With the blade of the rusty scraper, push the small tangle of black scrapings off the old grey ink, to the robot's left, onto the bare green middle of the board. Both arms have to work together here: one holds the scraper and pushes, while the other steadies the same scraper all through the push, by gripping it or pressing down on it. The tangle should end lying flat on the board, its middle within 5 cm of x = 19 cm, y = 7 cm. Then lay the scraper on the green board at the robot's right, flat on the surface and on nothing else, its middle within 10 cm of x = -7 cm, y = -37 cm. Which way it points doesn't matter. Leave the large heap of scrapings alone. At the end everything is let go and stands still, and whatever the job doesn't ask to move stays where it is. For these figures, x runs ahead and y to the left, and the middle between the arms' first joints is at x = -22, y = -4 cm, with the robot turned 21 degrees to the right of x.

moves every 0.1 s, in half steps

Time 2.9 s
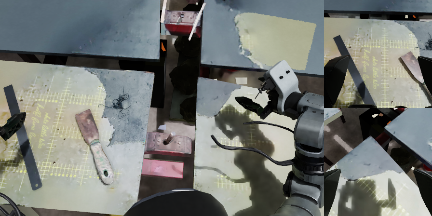C569 R553633320449561560578503563082e574626259 L417616298509562578599497490082e430609235

L513510497502494500486
L524520493504490501486
L555542486510478502491
L573552478513466507500
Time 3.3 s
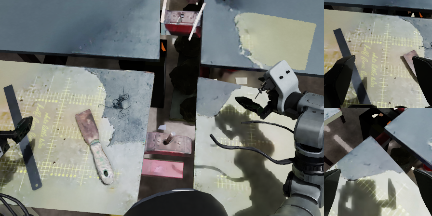C569 R553633320449561560578503563082e574626259 L419623297501562579600499500068e432616233

L615562474516464502500e526592449
L636568470520456503500e549612448
L647580458522450501500e576632446
L648580448523444497500
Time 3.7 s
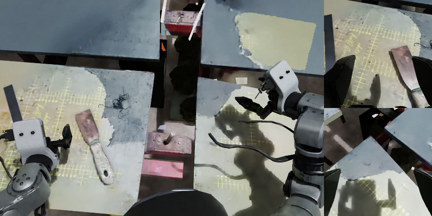C569 R553633320449561560578503563082e574626259 L438638294483556581598501520068e439631226

L626564453519452496500
L584538473517464506500
L542524485512474511500
L529516490508484510500
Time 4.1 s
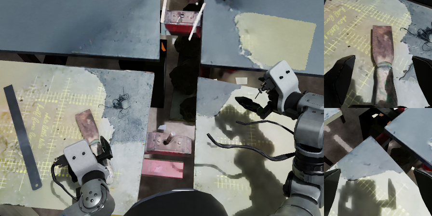C569 R553633320449561560578503563082e574626259 L452646289465550580591498541068e456646220

L515504495505492505500
L511500498
L506498499
L506500499
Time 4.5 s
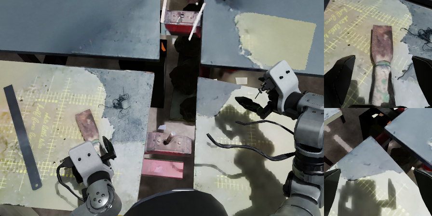C569 R553633320449561560578503563082e574626259 L453647289463548579590499543068e458647219

L506500499
L506498499
L504498499
hold
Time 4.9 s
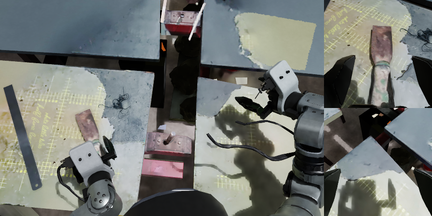C569 R553633320449561560578503563082e574626259 L454646289463548580590499543068e459647219

hold
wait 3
L500522502
L498542508
L491564514
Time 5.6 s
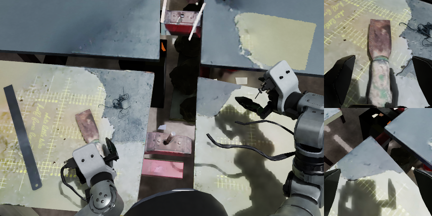C569 R553633320449561560578503563082e574626259 L454651289464549579591498542068e459647216

L487572520501496504500
L488560516503496505500
L491540512
L494518507
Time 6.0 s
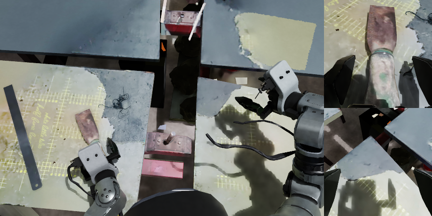C569 R553633320449561560578503563082e574626259 L453660292462547580590498544068e460647212

L495512503
L496514499
L497514497494500501500
L497514497494500501500
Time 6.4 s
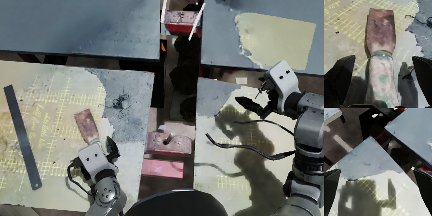C569 R553633320449561560578503563082e574626259 L453659292462545580590497544068e460647212

L497514497494502501500
L497512497
L497512497
L497512497
